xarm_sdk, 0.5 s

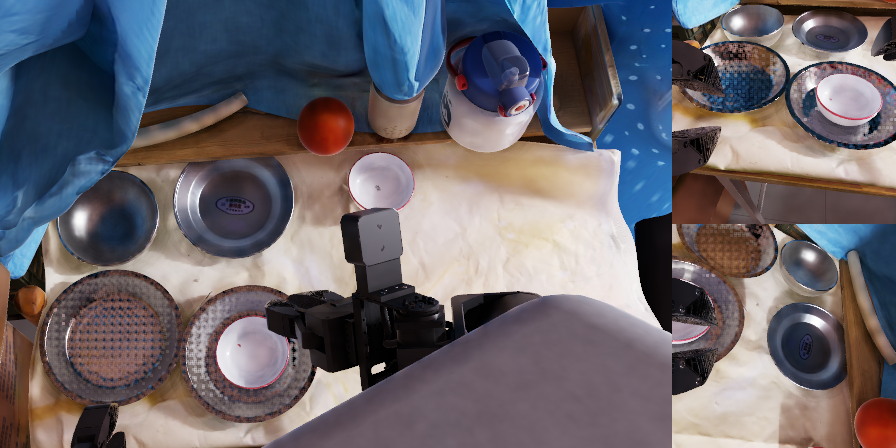R 347 34 73, 51 41 -76, 13 -91 -41, 21. L 263 246 73, 61 -13 -78, -77 11 -62, 31. Camera 139 28 887, 33 -9 -94, -26 -97 0
right.set_servo_cartesian([347.2, 34.0, 72.8, -151.8, -30.8, -7.5])
right.set_gripper_position(194)
left.set_servo_cartesian([263.2, 246.0, 72.9, -141.3, -1.9, -99.3])
left.set_gripper_position(287)

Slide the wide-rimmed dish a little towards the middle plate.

right.set_servo_cartesian([380.8, 14.6, 61.5, -137.0, -24.2, -28.3])
right.set_gripper_position(203)
left.set_servo_cartesian([263.0, 246.2, 72.8, -141.4, -1.9, -99.3])
left.set_gripper_position(278)
